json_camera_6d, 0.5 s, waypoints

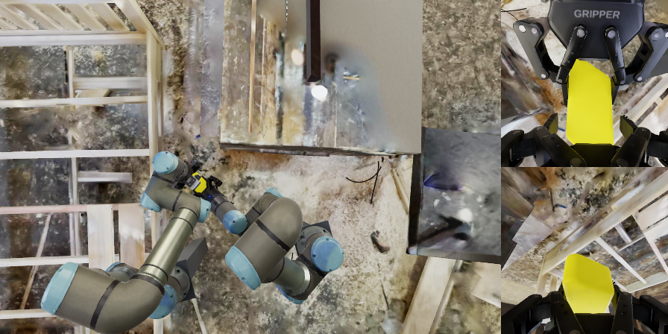R -214 70 1368, -55 -41 73, -65 75 -7, 60. L -242 46 1365, 12 20 97, -64 76 -8, 88. Camera 1390, 2 -7 -100
{"right": {"position": [-0.214, 0.070, 1.368], "rotation": [0.520, 0.520, 0.678, -0.655, 0.752, -0.074], "gripper": 0.060}, "left": {"position": [-0.242, 0.046, 1.365], "rotation": [0.755, 0.617, -0.220, -0.644, 0.761, -0.076], "gripper": 0.088}}

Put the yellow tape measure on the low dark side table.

{"right": {"position": [-0.048, 0.039, 1.331], "rotation": [0.366, 0.754, 0.545, -0.917, 0.391, 0.074], "gripper": 0.020}, "left": {"position": [-0.294, 0.035, 1.255], "rotation": [0.755, 0.618, -0.219, -0.645, 0.760, -0.076], "gripper": 0.087}}
